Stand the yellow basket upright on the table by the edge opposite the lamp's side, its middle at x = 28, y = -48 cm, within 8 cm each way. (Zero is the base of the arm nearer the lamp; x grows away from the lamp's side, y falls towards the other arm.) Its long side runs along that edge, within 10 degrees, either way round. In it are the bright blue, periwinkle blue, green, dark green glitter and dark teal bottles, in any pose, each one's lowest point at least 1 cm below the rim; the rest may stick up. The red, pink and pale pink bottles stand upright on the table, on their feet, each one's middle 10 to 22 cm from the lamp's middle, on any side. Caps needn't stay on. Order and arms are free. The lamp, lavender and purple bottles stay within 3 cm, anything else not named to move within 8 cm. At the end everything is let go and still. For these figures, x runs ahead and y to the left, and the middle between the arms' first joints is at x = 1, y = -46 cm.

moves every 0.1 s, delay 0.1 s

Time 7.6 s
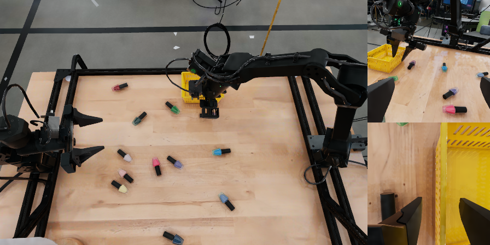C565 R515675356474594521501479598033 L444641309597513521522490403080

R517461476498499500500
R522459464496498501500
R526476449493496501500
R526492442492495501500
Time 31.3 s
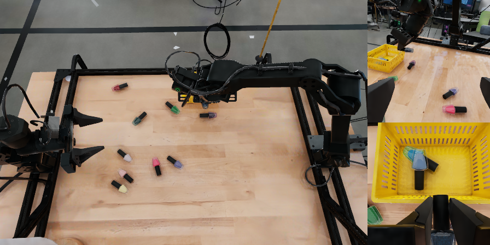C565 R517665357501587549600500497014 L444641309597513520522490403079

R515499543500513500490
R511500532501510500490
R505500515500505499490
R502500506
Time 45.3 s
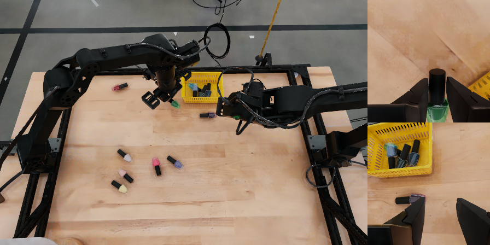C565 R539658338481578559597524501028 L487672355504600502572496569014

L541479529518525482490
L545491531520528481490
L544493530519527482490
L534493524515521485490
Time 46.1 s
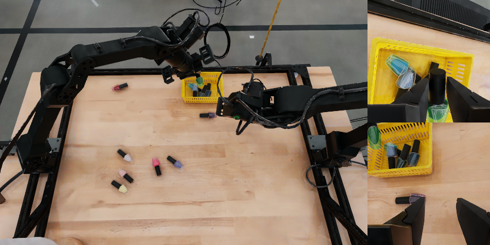C565 R539658338481578559597524501028 L510662373547585524585450513014

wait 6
L500502499
L501499500
L501499500
L499501501
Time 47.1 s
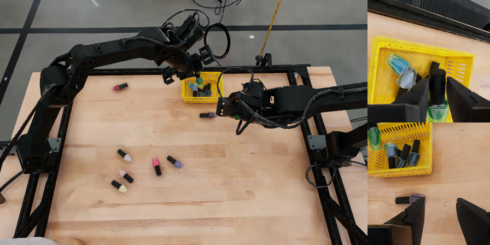C565 R539658338481578559597524501028 L510662373547585524585449514014

hold
hold
hold
hold
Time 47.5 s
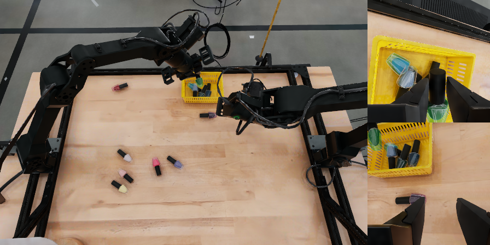C565 R539658338480578559597524501028 L510663373546585524585450514014

L500512501
L502521498
L501523499
L501518500
L500508500500501500515
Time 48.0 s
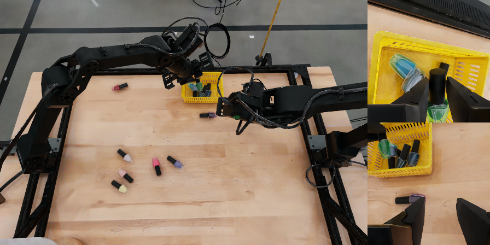C565 R539658338481578559597524501028 L511670372546585524585450514014

L500505501499500500515
L500502501500500500512
hold
L495488499500503502500
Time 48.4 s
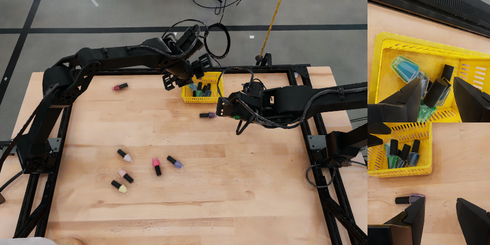C565 R539658338481578559597524501028 L510672372546585524585450514027

L490474499500506503500
L468476503500519510500
L448487503499530516500
L439497504499535519505
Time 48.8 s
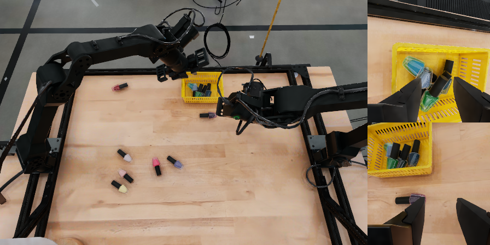C565 R539658338481578559597524501028 L502664373542589516591458499027

L437502504499534520505
L439504503499534520506
L437505504499535520500
L437505504499535519500
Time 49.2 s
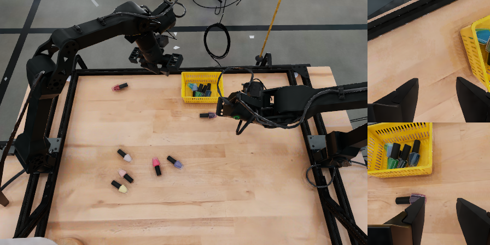C565 R539658338480578559597524501028 L477664374520598497587481455034

L437505505499535519500
L440506505499533519500
L443507505499531518500
L458511503499522513500
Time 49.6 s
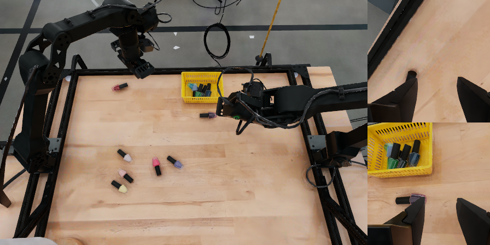C565 R539658338480578559597524501028 L452666375491599492559499419035

L472513501499514508500
L488508500500506504500
L496503500
hold
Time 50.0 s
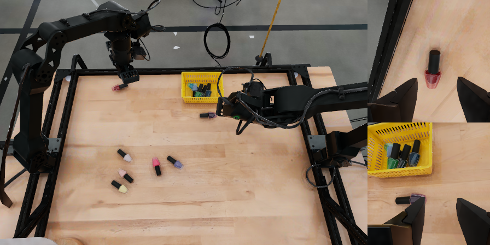C565 R539658338480578559597524501028 L442670376480598494544503410035

hold
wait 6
L498514501498503501500
L497529501497506502500
L496533500497505502500
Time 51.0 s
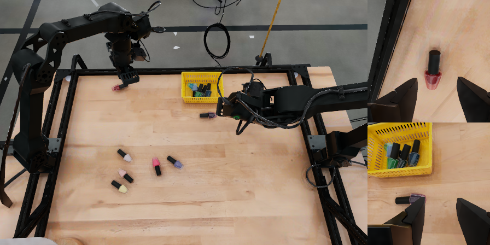C565 R539658338481578559597524501028 L441673376479598493542502409035

L496527499497503502500
L497518500
L497513500498501501500
L499507499499501501464
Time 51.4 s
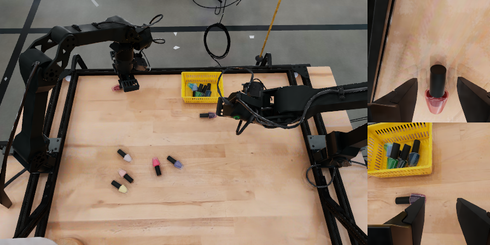C565 R539658338481578559597524501028 L440683376477597490539500408035

L500505499500500500464
L500502500500500500478
L500501500500500500485
L500502499500500500485
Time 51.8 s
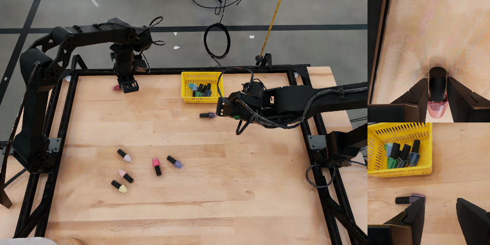C565 R539658338481578559597524501028 L439684375476597490538499408015

L500501500500500500485
L500486496501502498490
L500471493502503495490
L496466472495513489490
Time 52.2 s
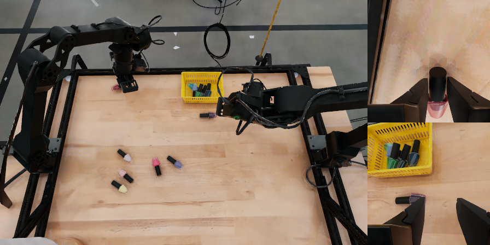C565 R539658338481578559597524501028 L439681375478597492537500407015

L493470452487522485490
L492480438481529483490
L492487436479530482490
L491492434478530481490
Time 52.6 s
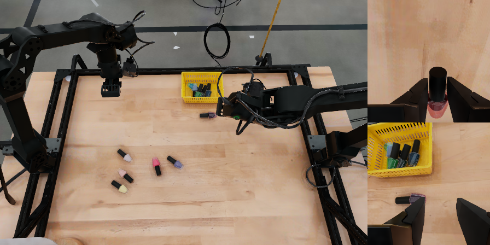C565 R539658338481578559597524501028 L437670356495597478506478403015

L490495435478529480490
L490497434479527479490
L491496433479526478490
L491496434480524476490
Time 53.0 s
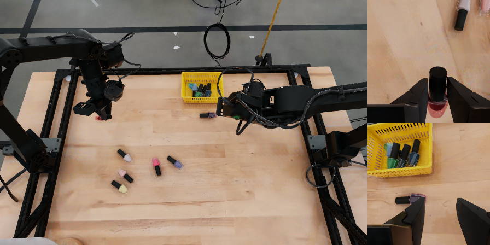C565 R539658338481578559597524501028 L434668330508586450460457419015

L491496434481523475490
L490495434482521474490
L490495434482519473490
L491495435481517472490
